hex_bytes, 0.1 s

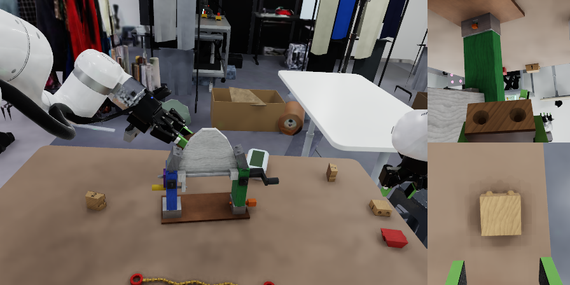R 533 495 652, 1 97 26, 100 0 -6, 60. L -48 410 736, 82 54 -19, 23 0 97, 45. Camera 593, 3 49 87, 100 -6 0

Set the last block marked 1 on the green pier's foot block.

8008008008008008004F07A779C75A7977327C1F17
